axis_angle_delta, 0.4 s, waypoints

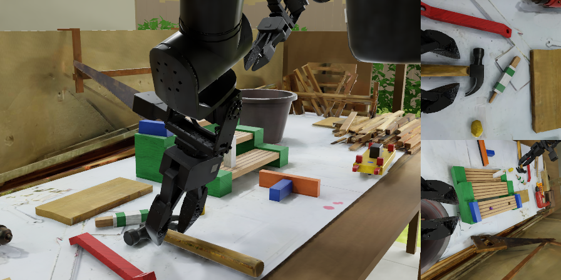R 459 -222 238, 16 65 -75, 97 -24 0, 23. L 240 397 15, 35 -2 -94, -5 -100 0, 51. Camera -233 945 351, 56 -79 -23, -81 -58 0

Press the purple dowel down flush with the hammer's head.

right position: 0.0 0.0 0.0; gripper: 2.4
left position: 0.0 0.0 0.0; gripper: 0.8
